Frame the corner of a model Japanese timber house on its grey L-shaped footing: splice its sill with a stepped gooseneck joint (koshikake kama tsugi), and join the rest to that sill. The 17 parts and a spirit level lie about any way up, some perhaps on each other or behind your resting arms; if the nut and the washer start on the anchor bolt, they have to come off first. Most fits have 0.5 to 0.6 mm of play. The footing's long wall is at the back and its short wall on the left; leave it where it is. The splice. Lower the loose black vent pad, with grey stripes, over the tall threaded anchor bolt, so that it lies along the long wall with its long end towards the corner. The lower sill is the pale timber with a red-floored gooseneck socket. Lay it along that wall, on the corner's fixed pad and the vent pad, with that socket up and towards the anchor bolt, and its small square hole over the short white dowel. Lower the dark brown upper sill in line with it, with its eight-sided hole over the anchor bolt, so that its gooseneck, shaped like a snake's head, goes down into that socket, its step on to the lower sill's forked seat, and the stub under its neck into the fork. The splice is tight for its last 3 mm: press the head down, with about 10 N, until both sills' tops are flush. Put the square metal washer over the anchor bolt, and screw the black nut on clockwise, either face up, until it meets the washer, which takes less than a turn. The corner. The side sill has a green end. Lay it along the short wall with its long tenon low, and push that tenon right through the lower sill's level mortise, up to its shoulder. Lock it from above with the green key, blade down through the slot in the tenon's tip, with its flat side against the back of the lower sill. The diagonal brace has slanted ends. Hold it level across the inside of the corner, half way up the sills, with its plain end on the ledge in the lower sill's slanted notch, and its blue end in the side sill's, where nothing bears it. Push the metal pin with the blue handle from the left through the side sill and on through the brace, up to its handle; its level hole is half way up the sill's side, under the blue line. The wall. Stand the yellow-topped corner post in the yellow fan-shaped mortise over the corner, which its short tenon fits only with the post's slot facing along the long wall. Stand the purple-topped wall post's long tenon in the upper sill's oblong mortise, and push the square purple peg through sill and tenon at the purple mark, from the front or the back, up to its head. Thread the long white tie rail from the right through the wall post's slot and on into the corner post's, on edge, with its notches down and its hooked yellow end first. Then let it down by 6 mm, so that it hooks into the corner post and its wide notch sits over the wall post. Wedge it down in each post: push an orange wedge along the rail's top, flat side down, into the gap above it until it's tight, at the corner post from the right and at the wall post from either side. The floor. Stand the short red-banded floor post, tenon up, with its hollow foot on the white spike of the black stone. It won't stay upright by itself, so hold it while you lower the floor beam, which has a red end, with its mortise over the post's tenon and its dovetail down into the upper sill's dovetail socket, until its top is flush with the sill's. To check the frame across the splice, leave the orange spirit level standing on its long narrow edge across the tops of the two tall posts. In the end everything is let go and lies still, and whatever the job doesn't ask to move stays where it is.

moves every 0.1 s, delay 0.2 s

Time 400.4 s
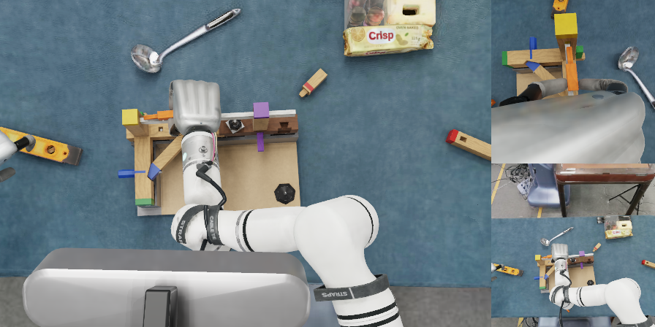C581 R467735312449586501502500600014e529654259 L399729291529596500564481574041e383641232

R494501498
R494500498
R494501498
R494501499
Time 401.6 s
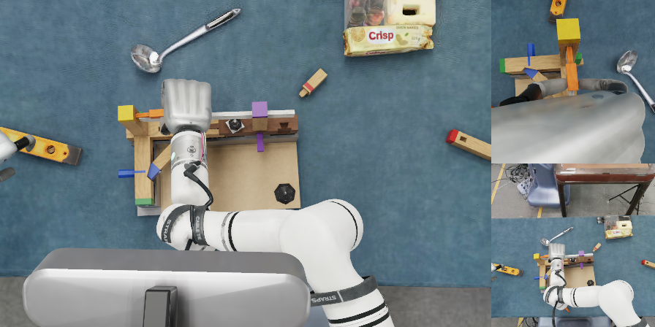C581 R463734313449586503503499600014e525655257 L399729291529596500564481574041e383641232

hold
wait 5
R500501498
R501501496
R503502495
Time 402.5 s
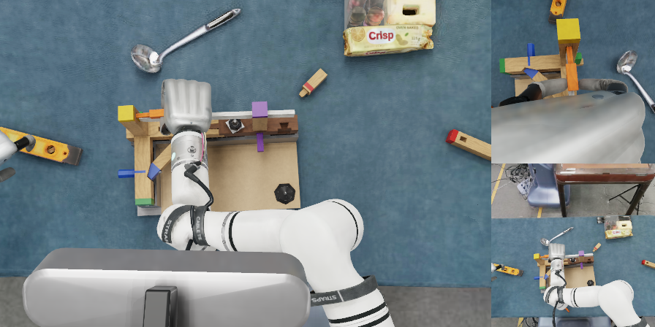C581 R463734313449586503503499600014e526655257 L399729291529596500564481574041e383641232

R504502495499499500491
R502502497
R500501499
R497500499
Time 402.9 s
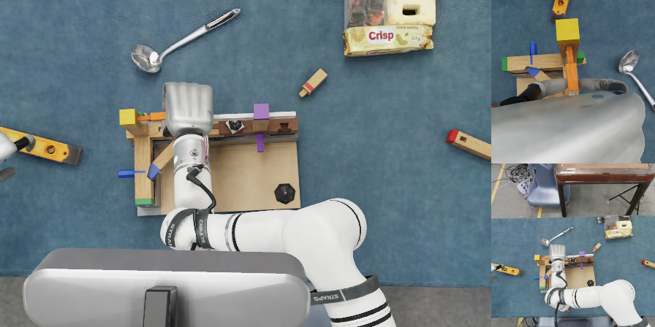C581 R464735312449586502502499600014e526655258 L399729291529596500564481574041e383641232

R496500499
R494500499
R493501498
R493501498
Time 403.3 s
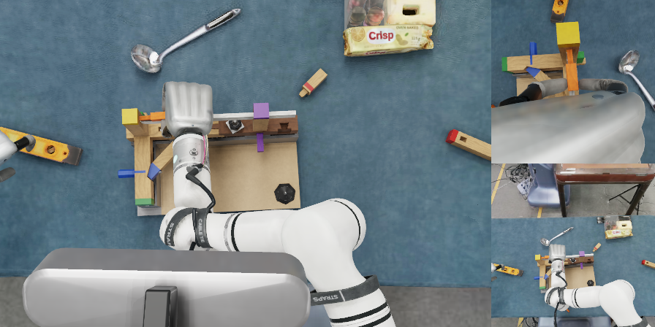C581 R464735312449586502503499600014e526655258 L399729291529596500564481574041e383641232

R494501498
R494501498
R493501497
R493501497
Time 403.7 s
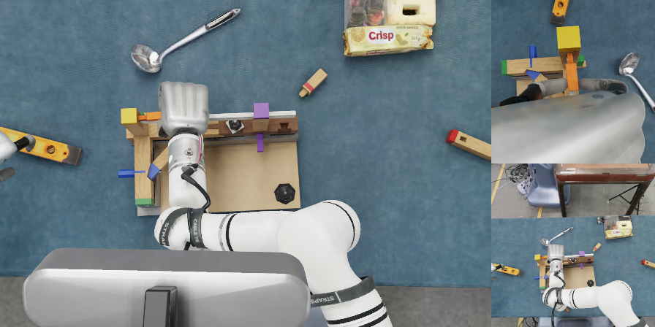C581 R462735312449586502503499600014e524655257 L399729291529596500564481574041e383641232

R493501498
R494501498
R493501497
R493501497
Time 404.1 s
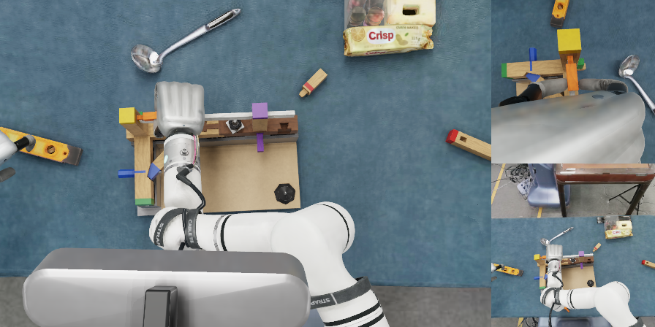C581 R460735312450586502503499600014e523655256 L399729291529596500564481574041e383641232

R493501496
R493502496
R493502495
R500500500500500500491
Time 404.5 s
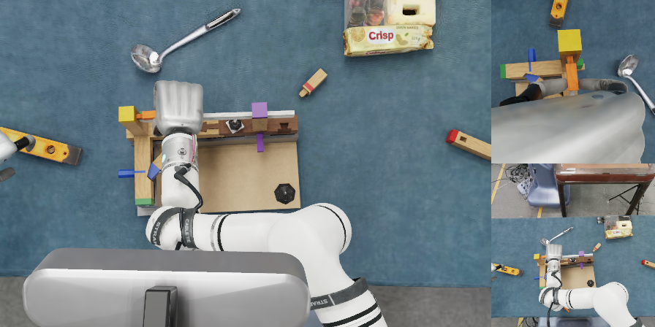C581 R460734312450586503504499600014e522656256 L399729291529596500564481574041e383641232

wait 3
R499500499500500500514
R499500499500500500505
hold
hold
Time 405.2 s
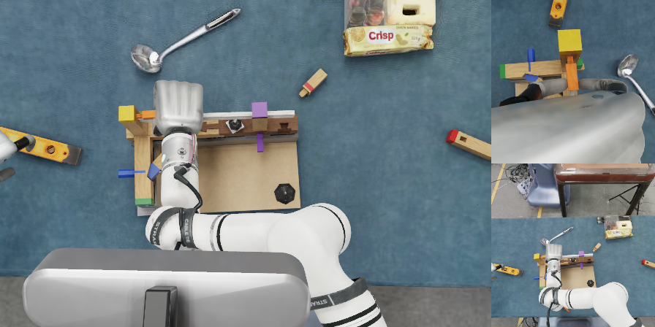C581 R460734313450587503504499600014e522656256 L399729291529596500564481574041e383641232

hold
hold
R500499500500500500515
R501498500500500500515
R502492500500500500509
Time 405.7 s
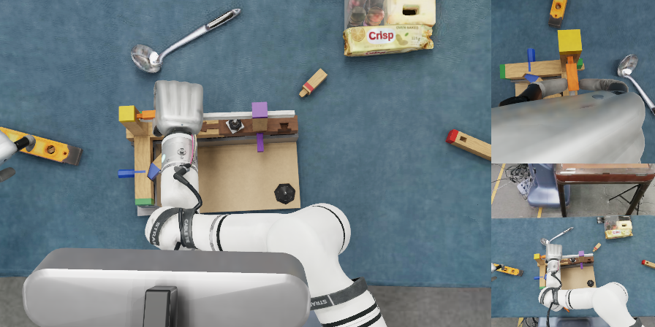C581 R460734312450587503504499600016e522655256 L399729291529596500564481574041e383641232

R504486501
R507470504
R509460504
R506470505
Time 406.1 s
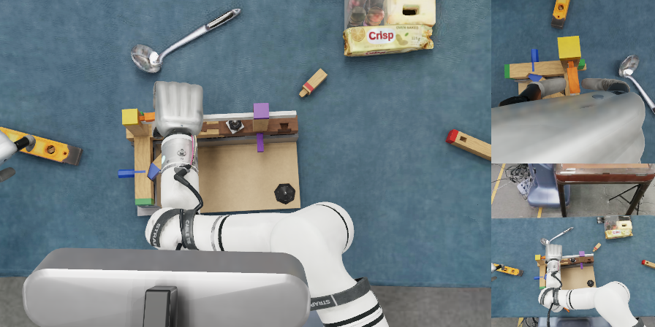C581 R461730311451587502503500600022e523652256 L399729291529596500564481574041e383641232

R503488504
R502498502
R502497502
R502497502
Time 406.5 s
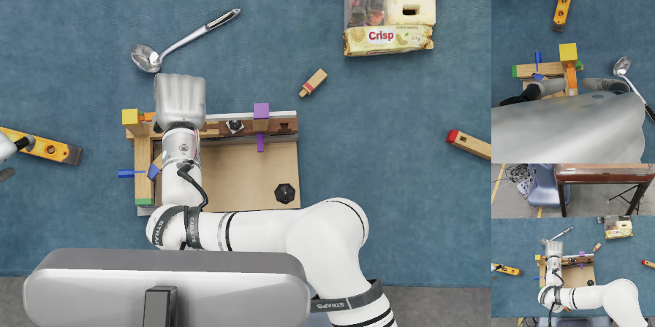C581 R462724312450587503504499600022e526647257 L399729291529596500564481574041e383641232

R502497503
R501498503
R501499502
hold
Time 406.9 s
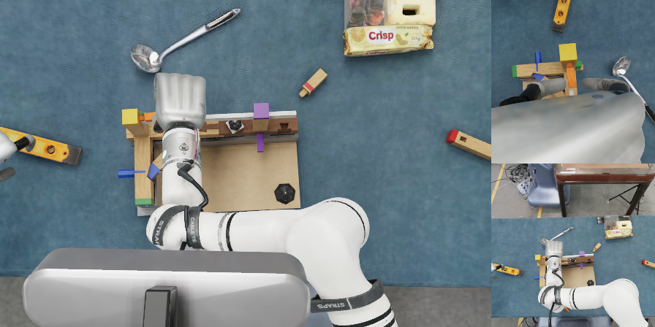C581 R462723312450587503504499600022e526647257 L399729291529596500564481574041e383641232

hold
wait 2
R502503500502499502475
R503505500505498503475
R505512499510496505494
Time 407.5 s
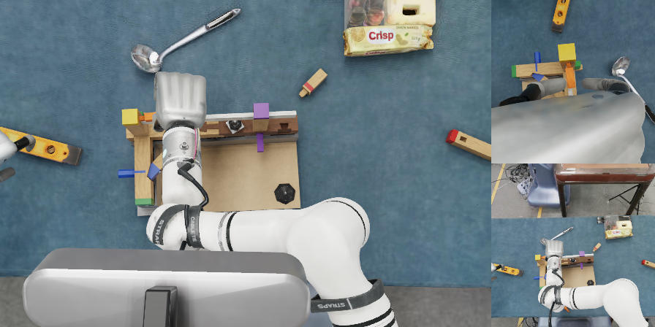C581 R462723313448586504504498600009e527648257 L399729291529596500564481574041e383641232

R505518497513494507500
R507525493513493506500
R506521495513494506500
R504517495509496504500
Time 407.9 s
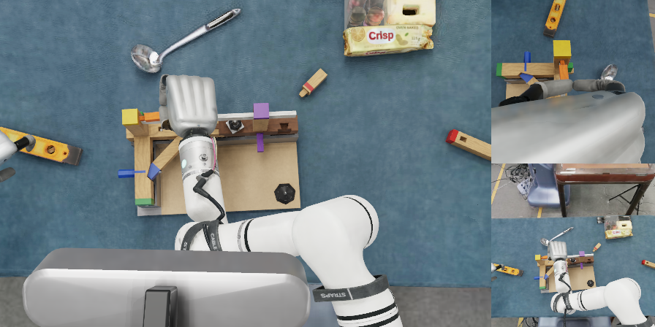C581 R464726314440579514500483599000e530654259 L399729291529596500564481574041e383641232

R502514495507497503500
R501511497507497504500
R502512496506497503500
R502511497506497503500
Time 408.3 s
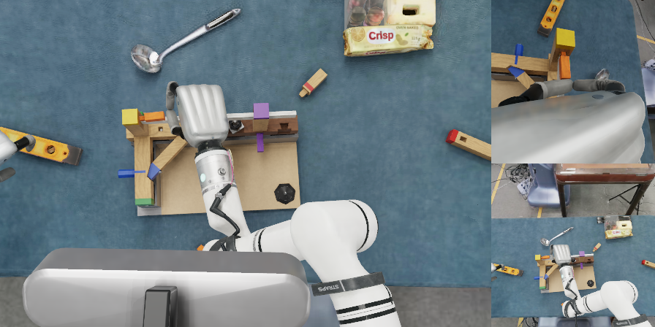C581 R466731314434572521497469595000e531665258 L399729291529596500564481574042e383641232

R500508497504498502500
R500509496504498502500
R500508496505497504500
R500509496503498502500
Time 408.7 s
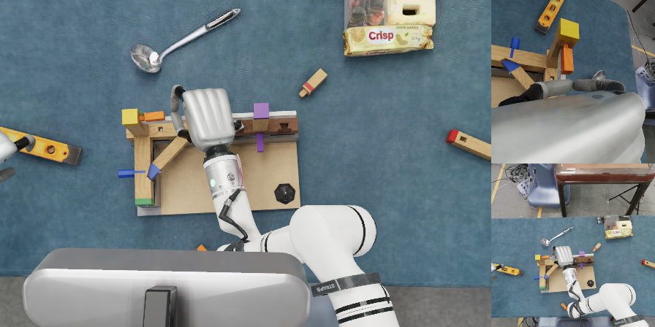C581 R467733314430567525496462592000e532672257 L399729291529596500564481574042e383641232

R499505496
R497502496
R497502496
R497503496
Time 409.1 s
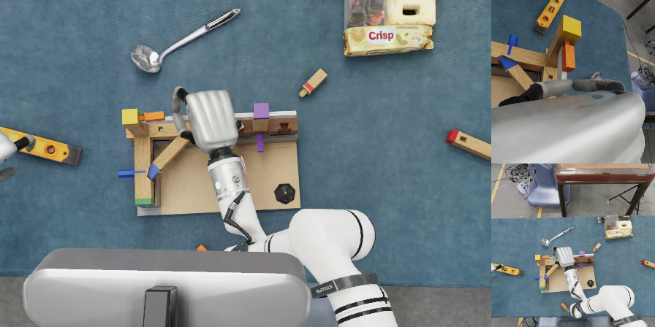C581 R468735314428564526495458591000e532675256 L399729291529596500564481574042e383641232

R497503496
R498502497
hold
hold
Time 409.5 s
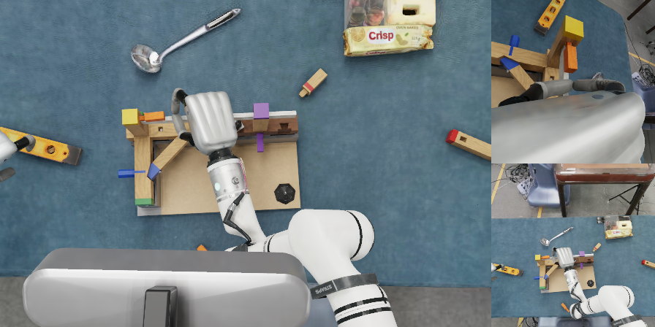C581 R468735313428564526495458591000e532676256 L399729291529596500564481574042e383641232

R498500499
R497500500
R494500500
R493500500
R493501499
R495501500
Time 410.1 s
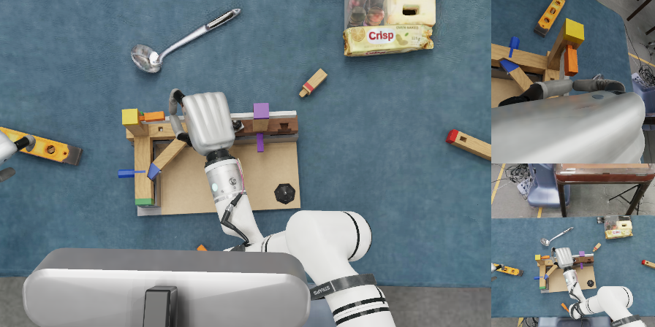C581 R466735313428564526495458591000e531676256 L399729291529596500564481574042e383641232

R495501500
R495500500
R496500499
R496501499
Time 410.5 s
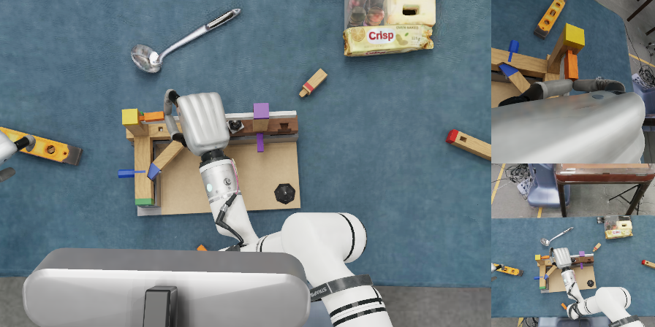C581 R464735313428564526495458591000e530677255 L399729291529596500564481574042e383641232

R496501500
R495501500
R496501499
R496501498
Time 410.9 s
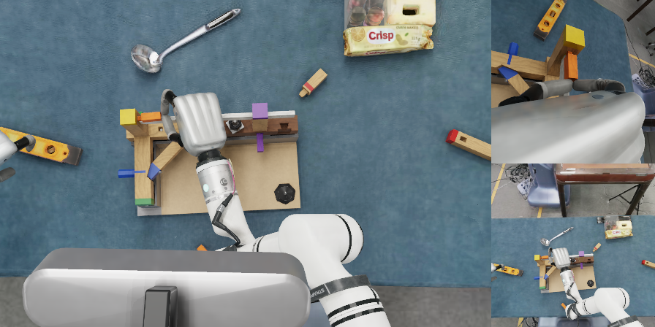C581 R463735313428564526495458591000e529677255 L399729291529596500564481574042e383641232

R499501498
R500500500
hold
hold
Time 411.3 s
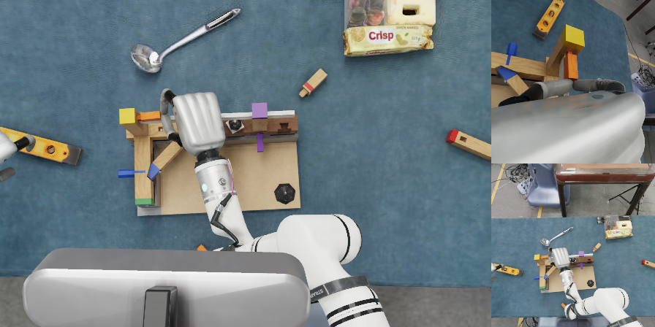C581 R462736313428564526496458591000e528677255 L399729291529596500564481574042e383641232

hold
hold
hold
hold
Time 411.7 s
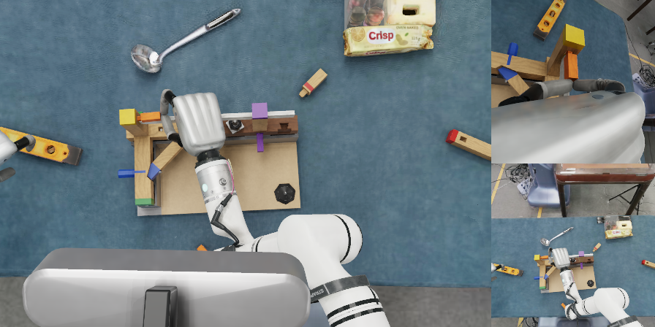C581 R462736313428564526495458591000e529677255 L399729291529596500564481574042e383641232

hold
R509492498501500499500 L508502496499501500496
R519484496501498497500 L515505492
R528477498501498496500 L523507488497501499500
R532476499500498496500 L526508487496501499500
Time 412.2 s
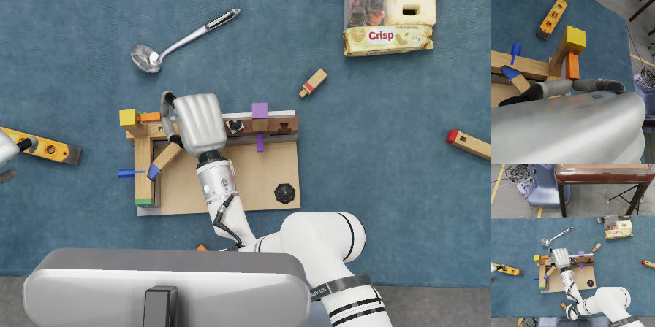C581 R465733311428566524492459591000e532673257 L402730289529596499565481574042e384640232

R532476498500498496500 L527508487497502499500
R523483499501499497500 L517506491
R522484499501499496500 L519507490497500499500
R527482496500498495500 L526509488496501499500
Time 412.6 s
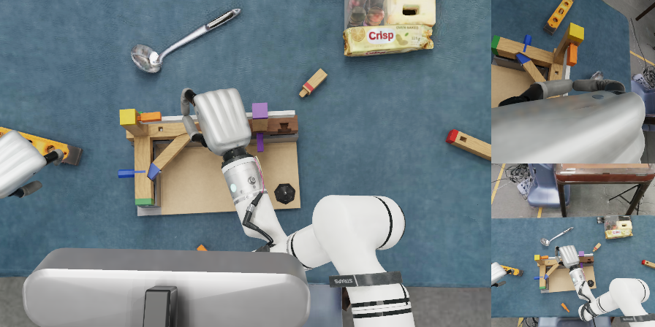C581 R474725310430569521487459590000e540662260 L411733285530595494566483573042e385638233

R533477498500498495500 L533510484496502499500
R523485499500499497500 L521506491
R525489498500498497500 L522506489496500498500
R531490495500497496500 L526509488496501499500
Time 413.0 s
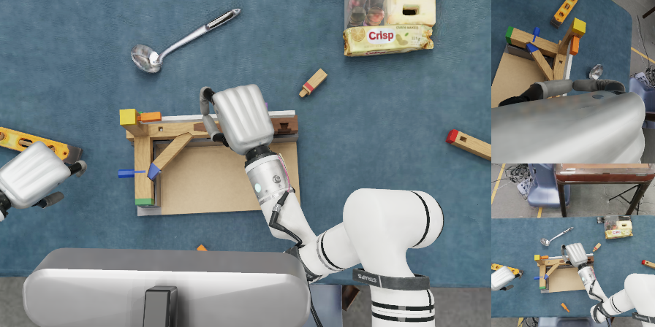C581 R484718309434572519482460590000e548652261 L421737280530595490567486573042e386637234

R539488497501498494500 L534511483496502498500
R526492498500499496500 L522507489497501499500
R526494498500498496500 L522507489496501499500
R532493496500497496500 L526509488497501499500
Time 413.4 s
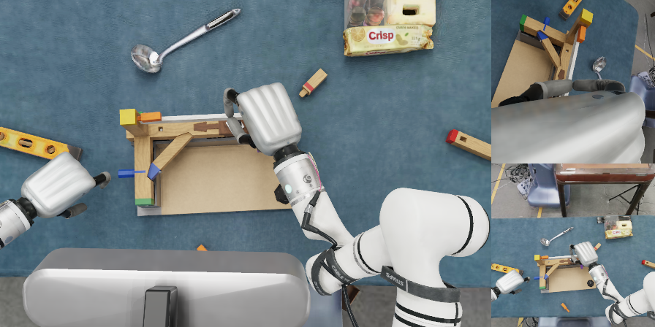C581 R496714306437576516475462589000e558643258 L432741274532593484568489572042e387639236

R540492497501497494500 L534510483496501498500
R527494498501498496500 L522507489496501499500
R527496497500498496500 L523507489496501499500
R532497495500497495500 L527509487497501499500
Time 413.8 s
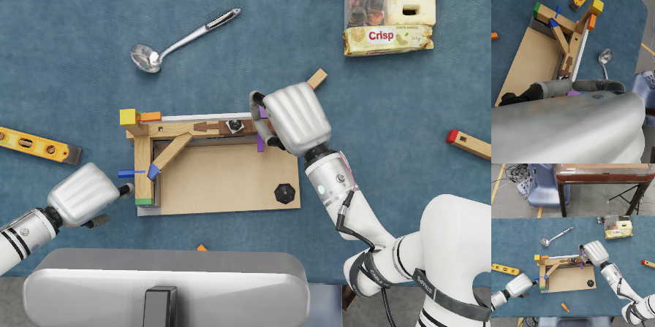C581 R506712305441580512469463587000e565636254 L441744270532593481569491572041e388641238

R541496497501498494500 L534510482495502498500
R528497499501499496500 L522507489496501498500
R529498499501498496500 L522507489497501498500
R533498496500496495500 L526510486497501499500
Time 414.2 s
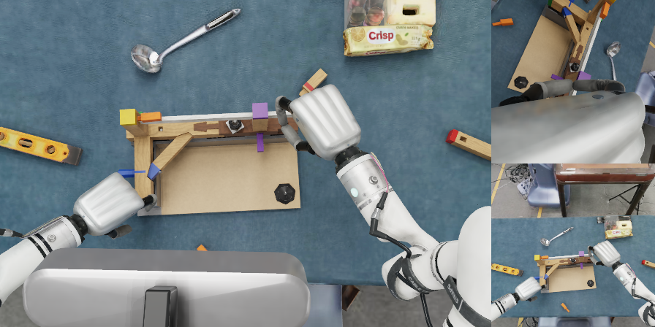C581 R518711302445583509463466586000e572630249 L451747265533591476570493571041e390645241

R542498497501497493500 L533511482495501498500
R528498499501498495500 L522507488496501499500
R528500499501498496500 L520511490497501499500
R532501497501497495500 L522517490497501499500
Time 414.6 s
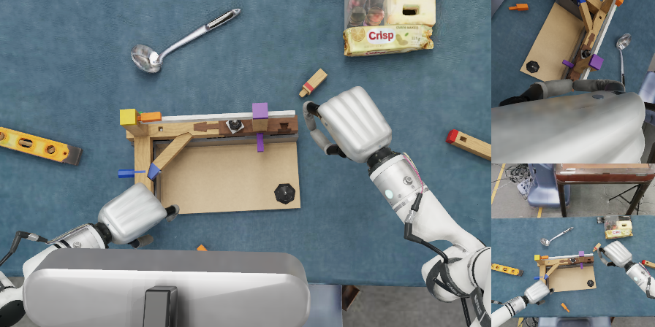C581 R530710300449586506456468584000e578626244 L461751260534590471571495570041e393651245

R541503497501497493500 L526520486496501499500
R527501499501498496500 L517513492
R527502499502498496500 L514516493498500499500
R531503497502496496500 L514522495499500499500
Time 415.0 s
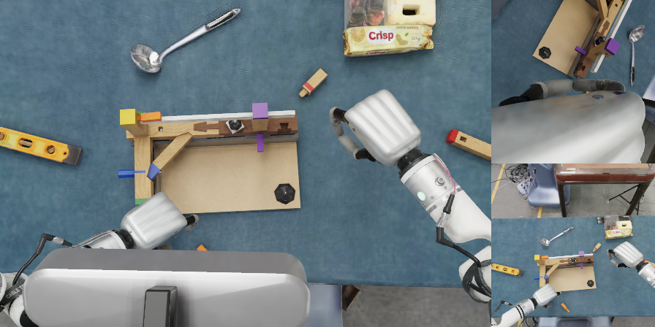C581 R541712298455589503450472582000e581625240 L469757256534588467572498569041e396660248

R540506496501496494500 L516527491498501499500
R526503498501498496500 L511517495
R522508498501498496500 L506510497
R525514496501496496500 L504507499
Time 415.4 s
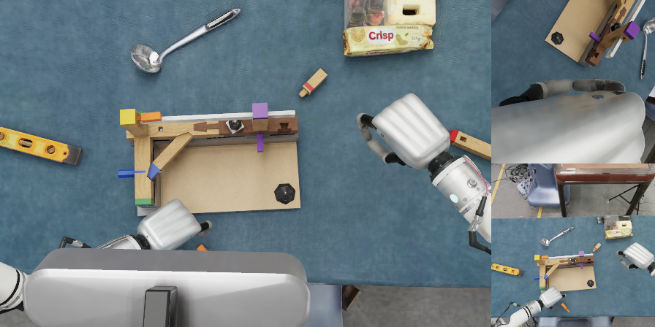C581 R555714296461592502445475580000e585628239 L475766253535587465573499568041e400669249

R532520494500496495500 L504508499499500500500
R519514496500498498500 L502505500
R517514497500498498500 L501503499
R519516497500497498500 L502503499
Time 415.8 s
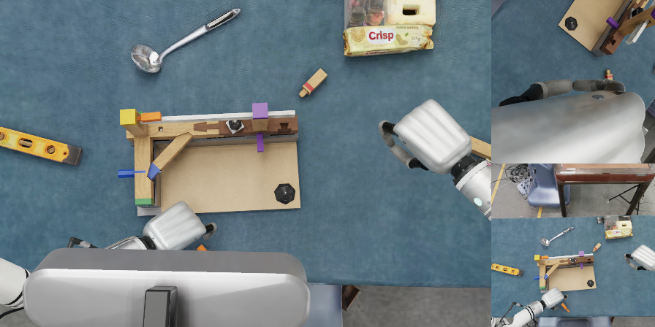C581 R565719295466594500440478577000e588633239 L476768253534587464573499568041e401672249

R521517497500497497500 L502503499
R516514497501497498500 L501503499
R511510498501497498500 L501502500
R508509498 L501501500
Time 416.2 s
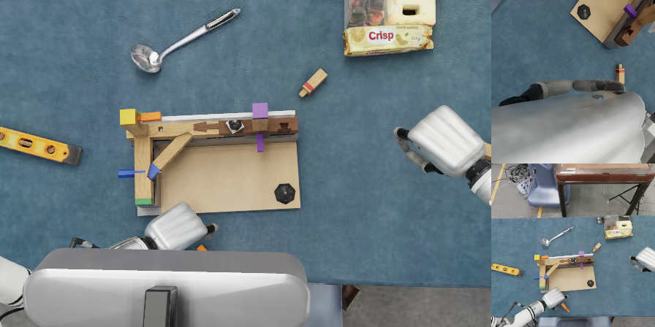C581 R572724294469595499437480575000e591638239 L477769252534587464573499568041e402673249

R506507499
R505506499500499500500 L501501500
R504505499
R503505499500498499500
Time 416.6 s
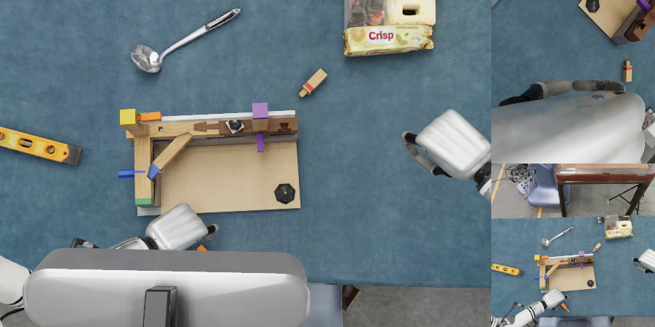C581 R577728293471596499435482574000e592642239 L477770252534587464573499568041e402674249

R503506499
R503505500
R502504499
hold
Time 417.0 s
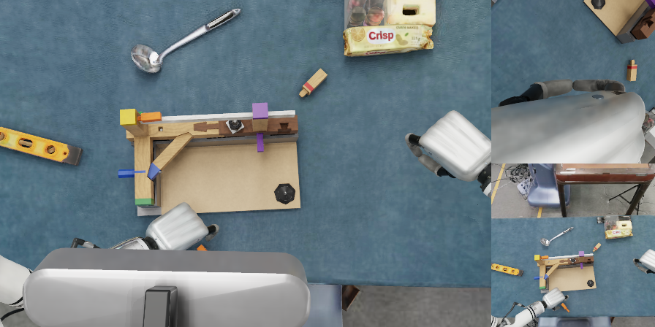C581 R579729292473596498434483573000e593644239 L477770252534587464573499568041e402674249

R497500501
R497500501
R497500501
R498500501
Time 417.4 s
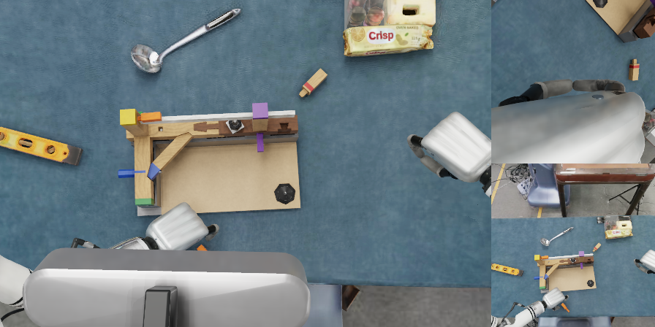C581 R580730292473596498434483573000e594645238 L477770252534587464573499568041e402674249

hold
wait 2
L501510499
L501517498
L501515496
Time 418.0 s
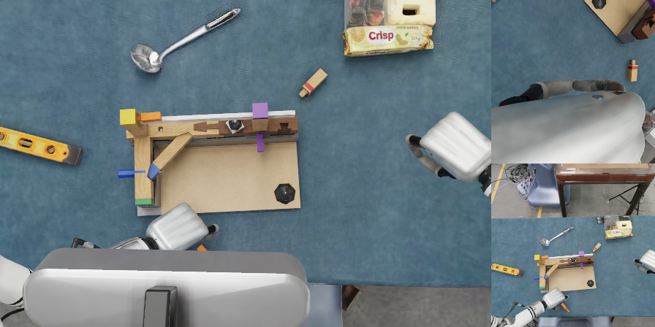C581 R579730292472596498434482573000e593646239 L477771253534587464573499568041e402674249

L501512496
L502511496
L502510496
L501509497
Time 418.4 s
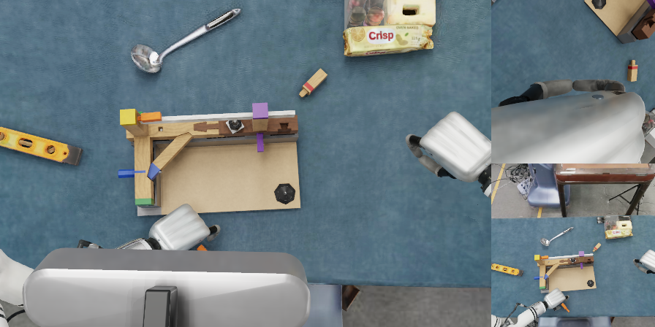C581 R579730292472596498434482573000e593646239 L477776252535587465573499568041e403679248

L501508497
L500506497
L501505496499500500482
L501505497499500500482
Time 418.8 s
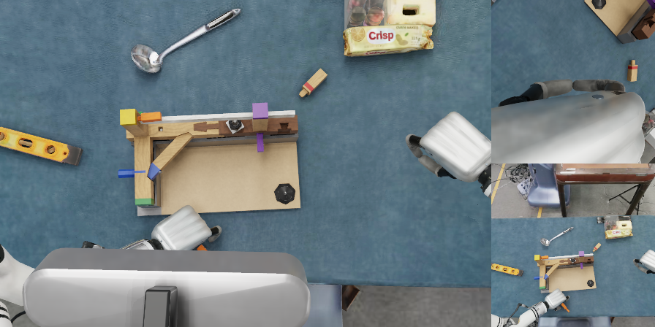C581 R579730292472596498434482573000e593646239 L478780252535587465573499568041e404683247

L501504497499500500486
L500502498499501500494
L500501497499501500485
L500501498500501500488
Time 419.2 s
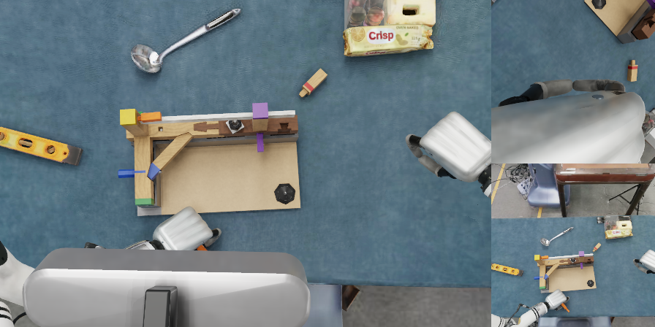C581 R579730292472596498434482573000e593646239 L478781251535587464573499569016e405684247

L500500499500500500492
L500500499500500500492
L500500499500500500492
hold
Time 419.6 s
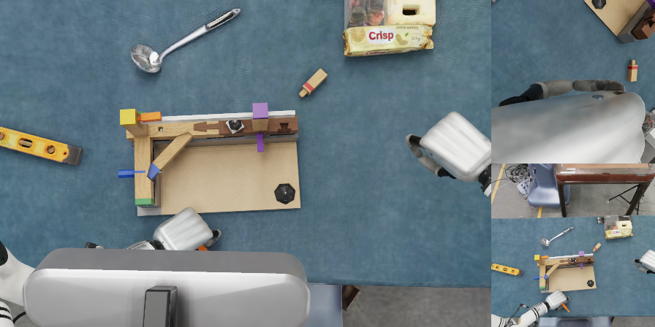C581 R579730292472596498434482573000e593646239 L478781251535586464573499568013e404683247

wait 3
L500492499
L500484499
L500471507500498500492
L501462512501497500492
L504455523501492500492
L506452531500488500492
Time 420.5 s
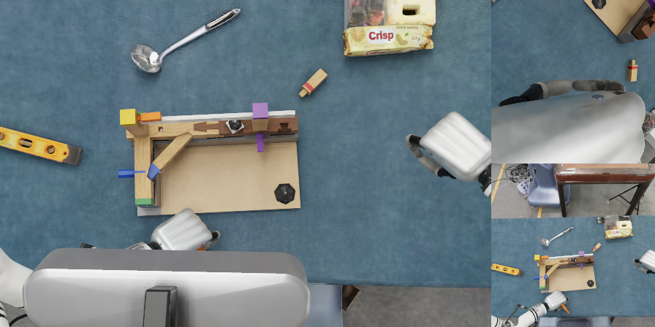C581 R579730292472596498434482573000e593646239 L479771251535586464572500569012e403676249

L507452539501486499492
L507454541501485499492
L508458545501483500492
L510460548501482500492
